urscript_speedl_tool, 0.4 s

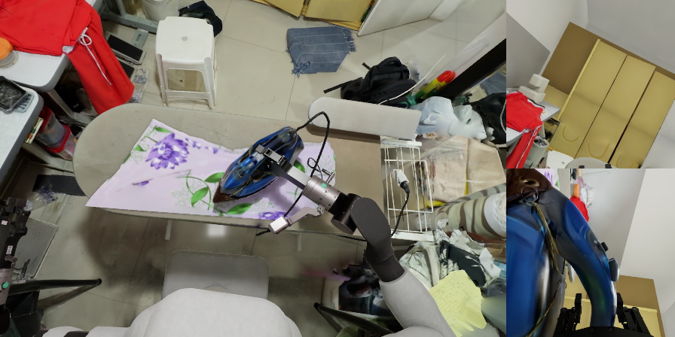R 107 696 273, -80 14 59, -16 -99 2, 41. L -452 724 137, 11 -15 98, 86 -49 -17, 26. Camera 863, 11 94 32, 99 -12 0

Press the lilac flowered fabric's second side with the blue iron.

speedl(in_tool([-0.159, -0.041, -0.210, 0.01, -0.34, 0.05]), a=5) # right
rq_move(255) # right
speedl(in_tool([0.000, 0.000, 0.000, 0.00, 0.00, 0.00]), a=5) # left
rq_move(160) # left
